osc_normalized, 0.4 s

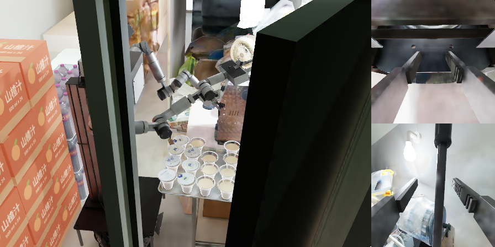R 685 96 539, 86 47 22, 49 -87 -7, 52. L 524 216 177, 69 -1 -73, -1 -100 0, 37. Camera 493 -1561 1277, -8 82 -56, 99 10 0

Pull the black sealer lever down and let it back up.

[-0.206, -0.198, -0.047, 0.026, 0.045, -0.012, -0.13, -0.077, -0.002, -0.003, 0.001, 0.063, 0.001, 0.21]
